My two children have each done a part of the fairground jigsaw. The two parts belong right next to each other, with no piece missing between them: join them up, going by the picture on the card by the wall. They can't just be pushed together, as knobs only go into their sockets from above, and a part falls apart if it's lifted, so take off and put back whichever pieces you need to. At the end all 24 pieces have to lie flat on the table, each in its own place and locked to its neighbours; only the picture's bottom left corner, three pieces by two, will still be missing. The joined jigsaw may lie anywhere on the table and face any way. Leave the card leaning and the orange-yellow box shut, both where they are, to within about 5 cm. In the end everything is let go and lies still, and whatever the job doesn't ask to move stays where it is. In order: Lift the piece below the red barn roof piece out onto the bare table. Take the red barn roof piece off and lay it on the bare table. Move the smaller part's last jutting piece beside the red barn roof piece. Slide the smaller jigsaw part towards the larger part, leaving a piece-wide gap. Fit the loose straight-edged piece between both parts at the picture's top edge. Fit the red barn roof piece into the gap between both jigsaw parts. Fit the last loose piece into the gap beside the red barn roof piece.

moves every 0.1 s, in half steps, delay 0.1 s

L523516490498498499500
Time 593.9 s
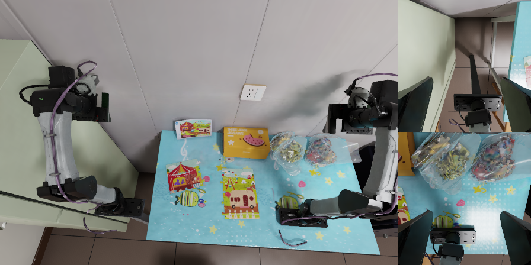C562 R624673342503587549600498498087 L402672354503586551600500494087

L546530477497496501500
L551530475
L553520471502492501500
L550518474501486503500
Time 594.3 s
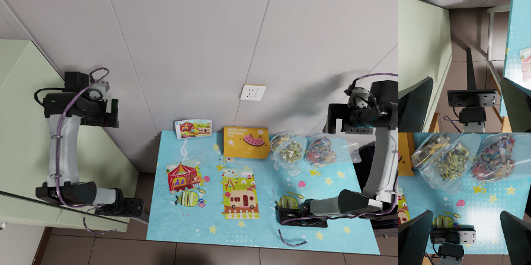C562 R624673342503587549600498498087 L409678351505589546600499492087

L546520477496486503500
L549526476495484502500
L549532471495482502500
L544530471495484502500
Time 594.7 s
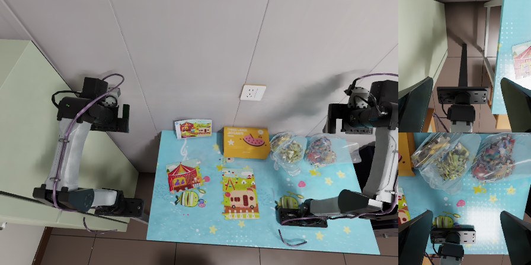C562 R624673342503587549600498498087 L419683347504591542600499494087

L547528470496484503500
L552528471497482501500
L550530470497484501500
L552532471497482501500
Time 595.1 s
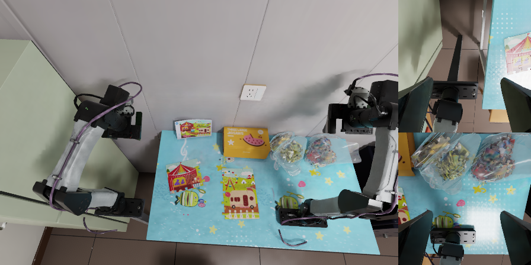C562 R624673342503587549600498498087 L429690342502593535600499496087

L552534471497482501500
L553534471497482501500
L556538471495482502500
L558542472495482502500
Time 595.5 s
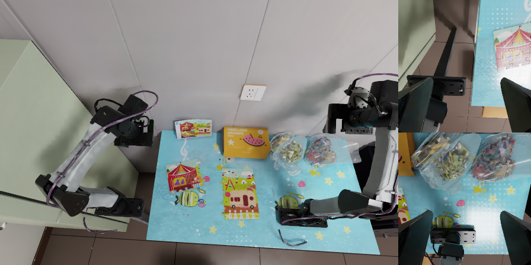C562 R624673342503587549600498498087 L438696336501595532600499500087

L559546474492482503500
L560548472492482503500
L560548472492482503500
L560548472492484503500
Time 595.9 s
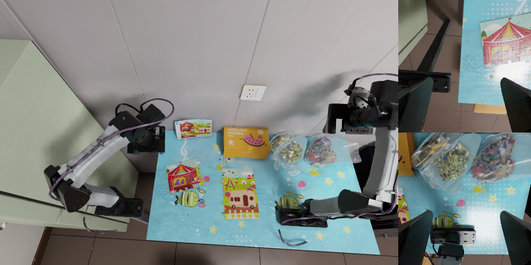C562 R624673342503587549600498498087 L450703330500597526600499504087

L560548471492484503500
L563550470491484500500
L560550468491486500500
L561550464489486499500
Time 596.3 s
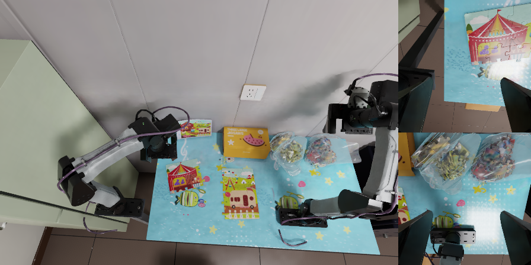C562 R624673342503587549600498498087 L459710327498598522600500508087

L565550462487486500500
L565548462485486499500
L566550460485488499500
L567548458486488497500
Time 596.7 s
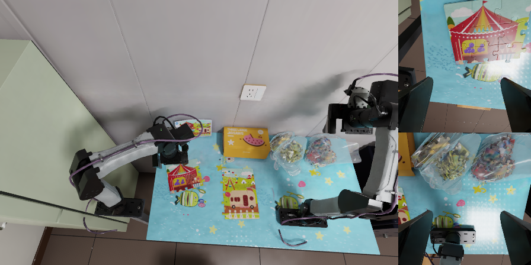C562 R624673342503587549600498498087 L470718323497598518599500512087

L562540460487488495500
L564542459487488495500
L567542458484488496500
L563538461486490497500
